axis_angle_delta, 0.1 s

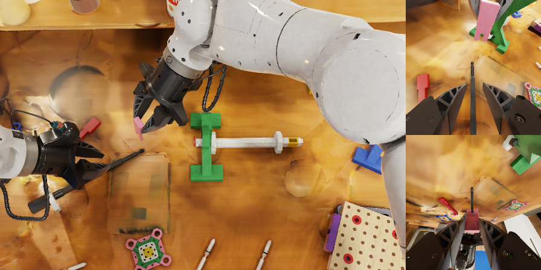R 421 150 137, -31 53 -79, -85 -52 -2, 25. L 373 241 59, 21 -58 -78, -83 -53 17, 41. Camera 94 39 784, 42 -1 -91, -4 -100 0

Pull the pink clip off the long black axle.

right position: 0.2 -0.6 2.1; rotation: 0.59 -0.77 -0.25 0.1; gripper: 0.1
left position: -0.3 1.2 1.6; rotation: 0.91 -0.41 0.04 1.5; gripper: 4.3
